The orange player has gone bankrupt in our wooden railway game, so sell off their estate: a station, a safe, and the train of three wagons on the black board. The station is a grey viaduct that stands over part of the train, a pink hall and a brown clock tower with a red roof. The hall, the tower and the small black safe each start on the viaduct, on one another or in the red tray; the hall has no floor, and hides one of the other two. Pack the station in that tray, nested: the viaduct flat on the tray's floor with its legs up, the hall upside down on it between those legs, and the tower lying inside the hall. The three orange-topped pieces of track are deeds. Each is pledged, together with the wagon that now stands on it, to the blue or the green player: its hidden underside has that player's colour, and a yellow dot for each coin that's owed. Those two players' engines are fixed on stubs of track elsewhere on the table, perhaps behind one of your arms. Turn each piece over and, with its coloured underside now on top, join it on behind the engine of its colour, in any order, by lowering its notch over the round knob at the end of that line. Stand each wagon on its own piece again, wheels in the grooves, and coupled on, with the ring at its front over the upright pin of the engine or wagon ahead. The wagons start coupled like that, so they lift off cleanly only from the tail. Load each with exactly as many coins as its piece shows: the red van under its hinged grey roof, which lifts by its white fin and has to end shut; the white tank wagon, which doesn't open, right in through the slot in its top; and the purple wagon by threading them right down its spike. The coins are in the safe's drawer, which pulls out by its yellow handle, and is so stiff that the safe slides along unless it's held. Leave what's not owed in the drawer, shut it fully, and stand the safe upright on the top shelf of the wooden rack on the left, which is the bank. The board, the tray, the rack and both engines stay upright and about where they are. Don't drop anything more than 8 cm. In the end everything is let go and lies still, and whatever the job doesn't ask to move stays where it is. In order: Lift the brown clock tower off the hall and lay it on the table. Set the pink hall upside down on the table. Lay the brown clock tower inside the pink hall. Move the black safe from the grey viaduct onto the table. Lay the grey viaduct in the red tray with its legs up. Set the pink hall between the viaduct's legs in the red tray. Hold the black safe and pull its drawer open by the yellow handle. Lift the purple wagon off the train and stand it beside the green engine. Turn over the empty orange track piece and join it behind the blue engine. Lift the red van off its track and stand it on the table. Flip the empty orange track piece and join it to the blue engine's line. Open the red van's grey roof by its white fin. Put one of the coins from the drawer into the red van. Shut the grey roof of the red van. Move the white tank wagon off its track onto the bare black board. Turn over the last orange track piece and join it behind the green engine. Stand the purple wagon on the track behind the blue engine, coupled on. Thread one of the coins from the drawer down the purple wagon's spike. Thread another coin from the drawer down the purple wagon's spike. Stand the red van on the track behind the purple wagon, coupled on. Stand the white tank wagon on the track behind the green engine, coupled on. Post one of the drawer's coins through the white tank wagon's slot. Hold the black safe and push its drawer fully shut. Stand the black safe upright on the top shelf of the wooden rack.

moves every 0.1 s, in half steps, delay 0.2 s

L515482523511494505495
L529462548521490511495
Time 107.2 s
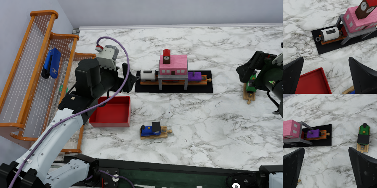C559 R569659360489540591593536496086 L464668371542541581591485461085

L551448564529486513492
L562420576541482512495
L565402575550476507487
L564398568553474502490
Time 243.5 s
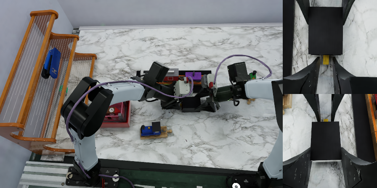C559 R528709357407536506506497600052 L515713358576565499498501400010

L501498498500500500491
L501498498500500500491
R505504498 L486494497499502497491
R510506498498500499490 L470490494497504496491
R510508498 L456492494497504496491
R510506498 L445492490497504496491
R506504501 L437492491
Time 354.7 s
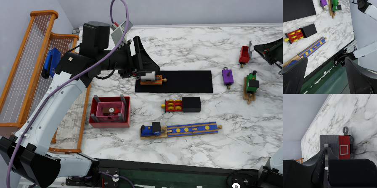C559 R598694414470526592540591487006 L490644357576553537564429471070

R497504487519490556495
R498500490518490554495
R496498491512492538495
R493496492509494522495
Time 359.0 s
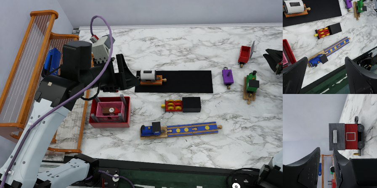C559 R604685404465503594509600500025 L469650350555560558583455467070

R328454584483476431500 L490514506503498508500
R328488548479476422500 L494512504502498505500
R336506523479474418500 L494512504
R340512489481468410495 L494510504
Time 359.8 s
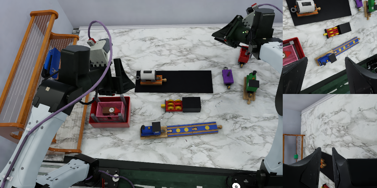C559 R546678418446543573569572508022 L467652350552561560585460467070

R391518378497428400500 L496508503
R416528364496424402500 L496506503
R435532358493420402500 L496504503
R455534354494414405500 L496504503
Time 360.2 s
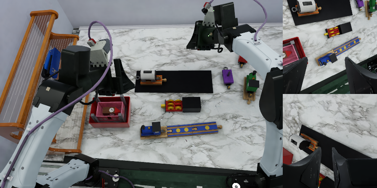C559 R522678403448566554585537537022 L467652350551562560586460468070

R466534353493412407500 L497504501
R486536350489408410500 L497504501
R496528352490406412500
R510526360489402416500
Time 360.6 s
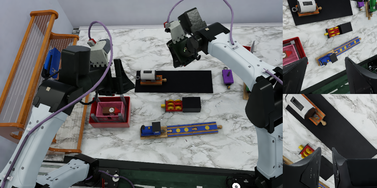C559 R509682382460585533570505571022 L467652350551562560586460468070

R521524365486400417500
R533542376479406422500
R544558386473412424500
R542568425479440444500 L501496503
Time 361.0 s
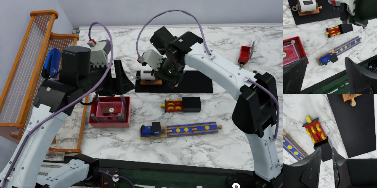C559 R505687362480597514529492595022 L467653350551562560586461468070

R539574459488462462500 L501496503
R534552481493482479500 L503496504
R522526496497490487500 L503496504
R513504502498494495500 L503496504
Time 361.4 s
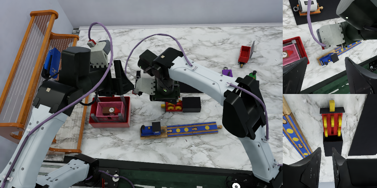C559 R509699353498600503504497600022 L466653350550562560586461468070

R512500499497498496500 L503496504
R515498496496498496500 L503496504
R516498495495498493500 L503496504
R517498493495498493500 L503496504
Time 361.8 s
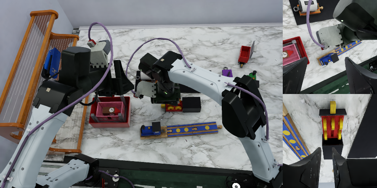C559 R508699354497600505503496600022 L466653350550562560586461468070

R516498490495498493500 L503496504
R516498490495498493500
R516498490495498493500
R516498490495498493500
R516498490495498493500
R516498490495498493500
R515498492495498493500
R512498495496498494500
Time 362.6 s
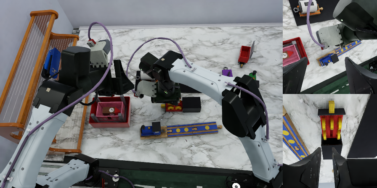C559 R509699354498600504503496600022 L466653351550562561586461468070

R506498496
hold
R499496502
R497496501
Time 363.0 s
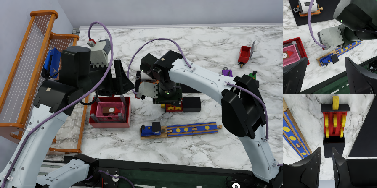C559 R511700353500600502502498600022 L467653351550562560586461468070

R497496501
R497496501
R497496501
R499496502
R497496501
R497496501
R498512504
R497526505
R497530505
R497536505502500501500
R497534505
R496530507504500504500
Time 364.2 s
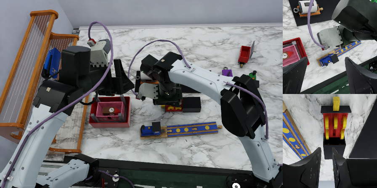C559 R511703353501600501502499600022 L467653351550562561586461468070

R495524506504500504500
R494520508504500504500
R491516509506500505500
R492516507506500505500
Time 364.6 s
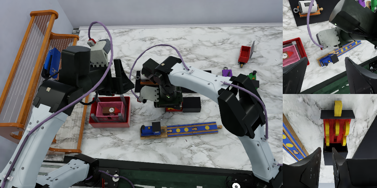C559 R511707353501600501502499600022 L467653351550562561586461468070

R494518504
R493510505
R492502507
R493498505
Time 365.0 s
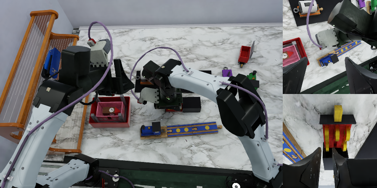C559 R511710353500600502502498600022 L467653351550562561586461468070

R496498504
R496498503
R496498503
R496498503
